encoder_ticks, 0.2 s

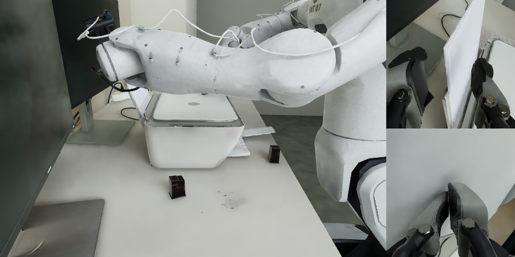R joints -153 -2 141 -120 -109 -34 -6, 397 -302 156, 50 38 -78, 62 47 63, 0. L joints 26 -85 -60 -47 33 -42 -35, 633 -46 290, 37 -91 -19, -86 -41 30, 40. Camera 384 705 393, 5 -93 -36, -100 -6 1
302,2027,3653,681,810,1661,1978,0,2349,1080,1363,1519,2427,1564,1648,40

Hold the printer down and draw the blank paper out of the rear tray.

299,2027,3651,682,810,1657,1980,0,2341,1062,1370,1535,2440,1572,1661,35
